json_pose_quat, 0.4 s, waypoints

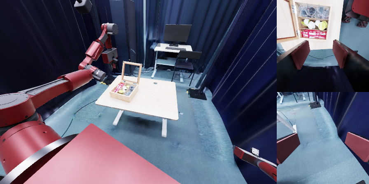R 630 -437 -15, 74 -2 -67, -3 -100 0, 92. L 631 619 322, 0 0 -100, -97 -24 0, 47. Base. Head 31 39. Camera 83 30 674, 67 40 -63, 51 -86 0
{"right": {"position": [0.630, -0.437, -0.015], "rotation": [0.004, 0.914, -0.012, 0.404], "gripper": 0.092}, "left": {"position": [0.631, 0.619, 0.322], "rotation": [0.001, 0.789, -0.615, 0.001], "gripper": 0.047}, "base": [0.000, 0.000, 0.000], "head": [0.546, 0.679]}

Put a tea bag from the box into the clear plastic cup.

{"left": {"rotation": [0.001, 0.789, -0.615, 0.002]}, "base": [0.017, -0.008, -0.038], "head": [0.545, 0.678]}
